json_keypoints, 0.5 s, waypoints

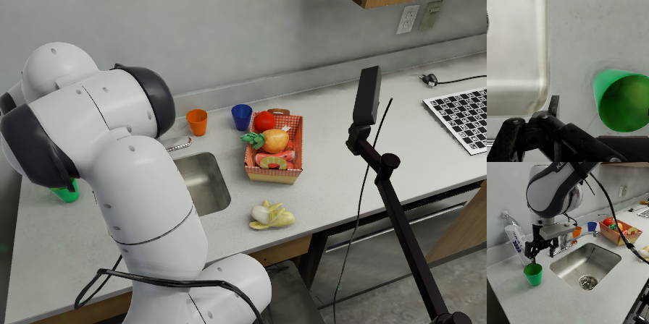R 599 231 111, -1 12 -99, 0 99 12, 88. Camera -202 0 881, 63 -24 -73, -36 -93 0
{"arm": {"points": [600.3, 216.3, 229.7, 598.7, 177.5, 104.0, 598.9, 284.6, 117.3]}}

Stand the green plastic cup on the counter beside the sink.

{"arm": {"points": [611.7, 219.8, 228.2, 612.0, 182.8, 101.9, 610.5, 289.8, 116.8]}}
